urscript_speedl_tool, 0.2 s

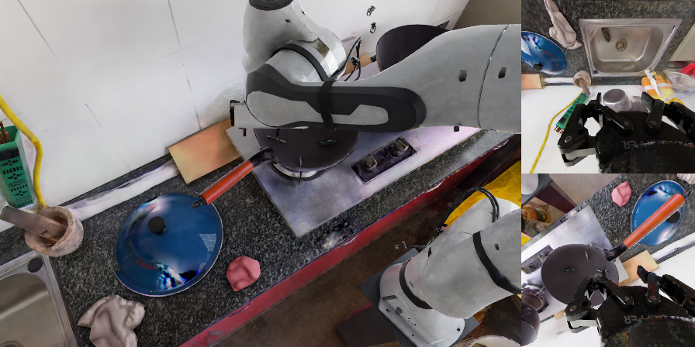R 0 656 483, -5 100 2, -100 -5 -5, 72. L -611 559 -28, -25 88 41, -85 0 -53, 88. Camera 971, 0 87 49, 100 0 0

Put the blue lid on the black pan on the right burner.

speedl(in_tool([0.037, 0.101, 0.006, 0.03, 0.04, -0.07]), a=5) # right
rq_move(46) # right
speedl(in_tool([0.000, 0.000, 0.000, 0.00, 0.00, 0.00]), a=5) # left
rq_move(0) # left
